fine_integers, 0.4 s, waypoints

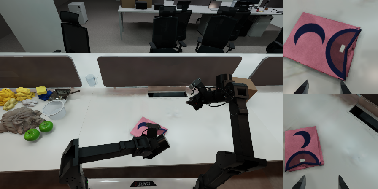R 357 -252 349, 47 50 -73, 72 -69 -1, 38. L 231 -48 172, 67 -15 -72, -23 -97 -1, 36. Camera -98 27 856, 70 -3 -71, -2 -100 3
35654,-25222,34948,-24536,-10434,-9718,3770,23114,-4831,17158,28292,-3326,11369,3612

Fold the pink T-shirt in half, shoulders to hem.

done
